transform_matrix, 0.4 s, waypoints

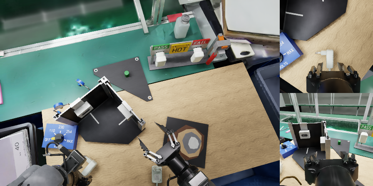R 420 104 160, 55 72 -42, 80 -60 0, 73. L 227 294 38, 0 -6 -100, -42 -90 5, 48. Camera 363 114 768, 28 7 -96, 23 -97 0
right matrix: 0.251 0.797 0.550 0.420 0.336 -0.604 0.723 0.104 0.908 0.004 -0.419 0.160; gripper: 0.073
left matrix: 0.906 -0.422 0.002 0.227 -0.422 -0.905 -0.058 0.294 0.027 0.052 -0.998 0.038; gripper: 0.048

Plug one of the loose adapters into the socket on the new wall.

right matrix: 0.247 0.799 0.549 0.419 0.334 -0.602 0.725 0.105 0.910 0.004 -0.415 0.162; gripper: 0.075
left matrix: 0.906 -0.423 0.002 0.227 -0.422 -0.905 -0.053 0.294 0.024 0.047 -0.999 0.022
